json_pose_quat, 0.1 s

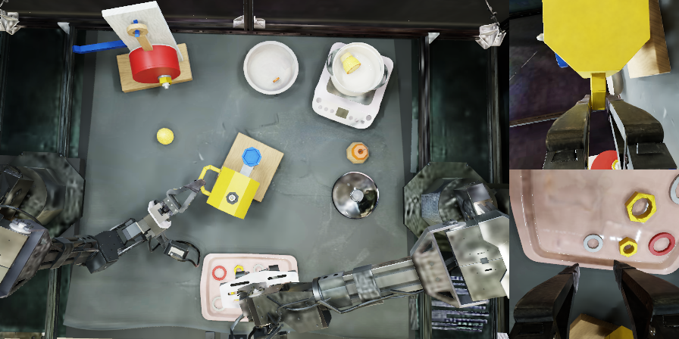R -159 -37 63, 0 0 -100, -18 98 0, 34. L 35 94 92, 58 -82 -5, 6 10 -99, 13. Camera 3 -17 860, 9 -1 -100, 3 -100 1
{"right": {"position": [-0.159, -0.037, 0.063], "rotation": [0.001, -0.091, 0.996, -0.001], "gripper": 0.034}, "left": {"position": [0.035, 0.094, 0.092], "rotation": [0.244, -0.182, 0.702, -0.644], "gripper": 0.013}}

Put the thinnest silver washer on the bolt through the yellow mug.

{"right": {"rotation": [0.001, -0.091, 0.996, 0.000], "gripper": 0.032}, "left": {"position": [0.036, 0.094, 0.086], "rotation": [0.244, -0.180, 0.700, -0.647], "gripper": 0.000}}
